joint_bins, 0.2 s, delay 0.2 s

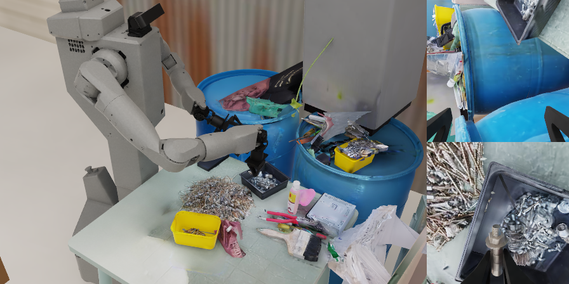R joints -59 -17 83 73 31 19 79, 587 68 90, -1 -1 -100, 22 97 -1, 12. L joints -18 55 -28 -125 -46 44 5, 444 252 163, 93 0 -37, -37 1 -93, 89. Camera 949 -1442 1317, -29 77 -56, 94 35 0

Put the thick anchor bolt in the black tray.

128 134 129 119 129 131 124 19 128 128 128 128 128 128 128 252
